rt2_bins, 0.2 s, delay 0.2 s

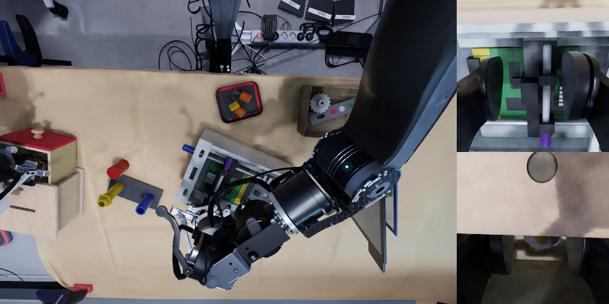R 354 -460 59, 33 -8 -94, -21 -98 0, 38. L 426 -34 120, 26 -10 -96, -39 -92 0, 43. Camera 148 1 553, 32 -1 -95, -1 100 -2

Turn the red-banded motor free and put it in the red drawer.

0 124 131 153 128 128 128 148 129 128 121 128 128 128 130
